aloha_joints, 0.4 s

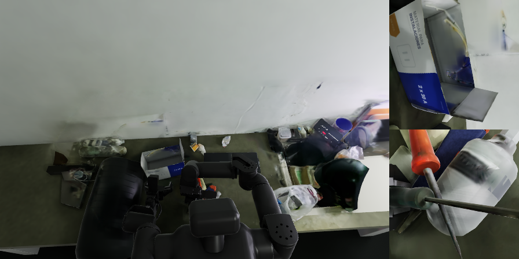R joints -75 0 93 -82 57 -80 51, 282 72 42, 1 1 -100, -97 23 0, 25. L joints 20 12 11 -161 23 80 4, 363 231 153, 82 -11 -57, -14 -99 -1, 107. Camera -102 43 1290, 57 -1 -82, -5 -100 -2
[0.354, 0.213, 0.195, -2.803, 0.404, 1.397, 0.070, 1.00, -1.316, -0.001, 1.623, -1.440, 1.002, -1.403, 0.882, 0.23]

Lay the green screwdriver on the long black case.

[0.354, 0.213, 0.195, -2.803, 0.404, 1.397, 0.070, 1.00, -1.314, 0.000, 1.621, -1.436, 0.997, -1.406, 0.889, 0.00]
